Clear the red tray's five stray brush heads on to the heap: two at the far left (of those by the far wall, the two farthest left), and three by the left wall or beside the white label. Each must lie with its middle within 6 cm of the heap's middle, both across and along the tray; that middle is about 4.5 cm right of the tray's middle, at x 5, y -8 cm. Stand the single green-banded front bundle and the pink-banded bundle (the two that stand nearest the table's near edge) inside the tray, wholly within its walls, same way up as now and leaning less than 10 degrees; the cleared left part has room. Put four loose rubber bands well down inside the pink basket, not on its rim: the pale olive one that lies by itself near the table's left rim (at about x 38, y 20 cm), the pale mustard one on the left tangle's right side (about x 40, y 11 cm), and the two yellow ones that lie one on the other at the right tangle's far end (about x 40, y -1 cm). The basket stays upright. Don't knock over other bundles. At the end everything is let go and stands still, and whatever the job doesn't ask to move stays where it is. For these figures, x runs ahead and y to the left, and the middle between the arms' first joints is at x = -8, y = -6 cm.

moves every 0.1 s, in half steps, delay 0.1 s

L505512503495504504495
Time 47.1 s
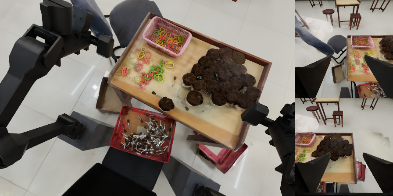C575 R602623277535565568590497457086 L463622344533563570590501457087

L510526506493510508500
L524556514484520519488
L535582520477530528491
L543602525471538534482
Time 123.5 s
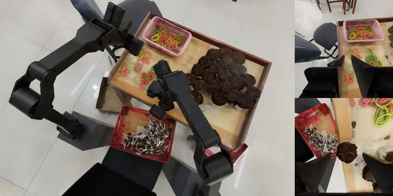C575 R527677293503600498556500583085 L486656361533580551584500446017

R501542498
R500530500
R500514500500500500465
R500506500500500500465
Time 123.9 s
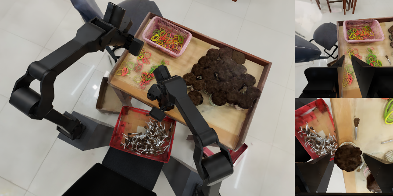C575 R527685292502600498556500583071 L486656361533580551584500446017

R500502500500500500479
R500502500500500500495
R497488498500500500495
R491476495500500500494
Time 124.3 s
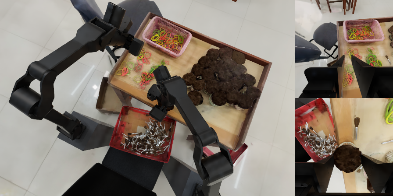C575 R527684292502600498556500583056 L486656361533580551584500446017

R470462487500500500504
R448456479
R421470465
R403488457
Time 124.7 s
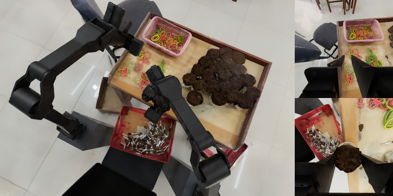C575 R518677288503600498556500583056 L486656361533580551584500446017

R391504452
R391510452
R389540451
R389566449
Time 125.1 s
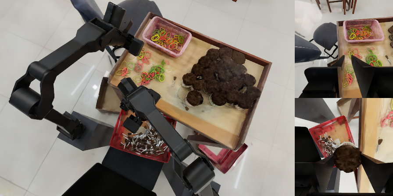C575 R499680279503600499556499583056 L486656361533580551584500446017

R398596452
R409612458
R439620474
R462620485
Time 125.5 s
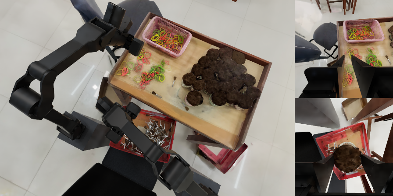C575 R478702269504600499556499583056 L486656361533580551584500446017

R486602496
R496584500
R502556501
R499538502
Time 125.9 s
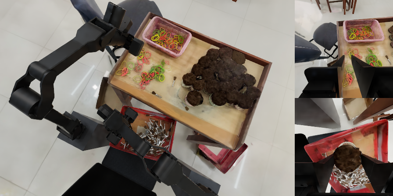C575 R477719268504600499556499583056 L486656361533580551584500446017

R500524500
R500514500
R500508500
R500506500
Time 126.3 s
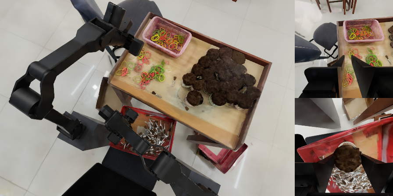C575 R477722268503600499556499583056 L486656361533580551584500446017

R501506498
R501506498
R501506498
R503506499
R503506499
R501506498
R501506498498500499528
R501504498500500500528
R501504498500500500518
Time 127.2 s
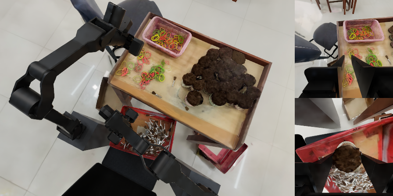C575 R477723268503600499556499583076 L486656361533580551584500446017

hold
R499476502
R502456501
R499420502
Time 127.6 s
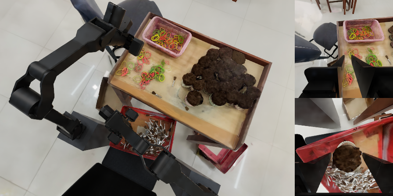C575 R477721268503600499556499583083 L486656361533580551584500446017

R497394501
R499380502
R500380500
R500378500
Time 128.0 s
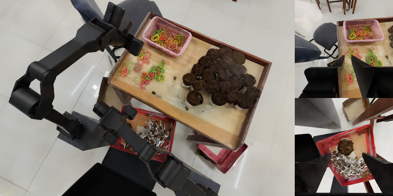C575 R477698269504600499556499583083 L486656361533580551584500446017

R500374500
R511386502501496498500
R518400506500492500500
R545440517500478500500
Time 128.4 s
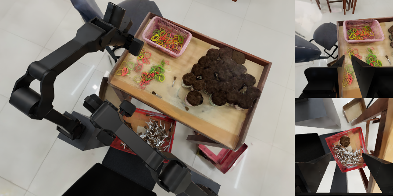C575 R478675270504600499554499584083 L486656361533580551584500446017

R573468526500466500500
R599492537500452500500
R613500541500444500500
R621504543500442500500
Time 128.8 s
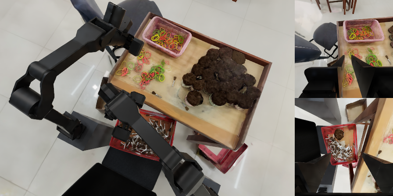C575 R496671277503600499527500596083 L486656361533580551584500446017

R621504543500442500500
R620504545500442500500
R620504545500442500500
R619504542500442500500
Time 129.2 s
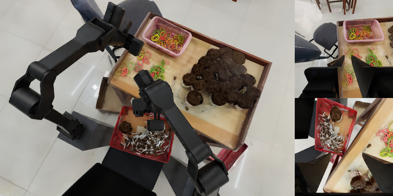C575 R520671286502600498487502599083 L486656361533580551584500446017

R621504543500442500500
R619504542500442500500
R618504544500442500500
R610504541500446500500
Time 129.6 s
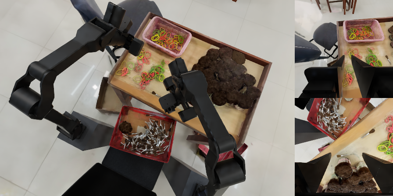C575 R544672295501600498449502586083 L486656361533580551584500446017

R602504536500450500500
R571502525500466500500
R544502516500478500500
R517502507500490500500
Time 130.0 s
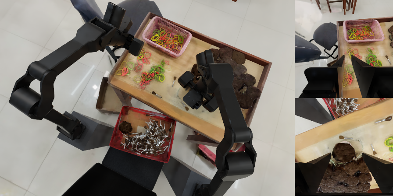C575 R559673300500600498429502571083 L486656361533580551584500446017

R505500503
hold
hold
hold
